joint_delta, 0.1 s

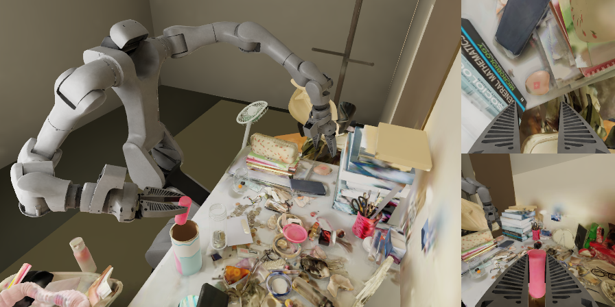R joints -128 -6 64 -143 30 -35 70, 336 -339 280, 81 50 -29, 52 -86 -5, 31. L joints -18 29 134 -61 -10 -2 -57, 681 325 117, 23 22 -95, -84 53 -8, 79. Camera 649 -800 815, -29 77 -57, 94 35 0

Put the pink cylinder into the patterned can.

R473500524477518489502494 L500500500500500500500501
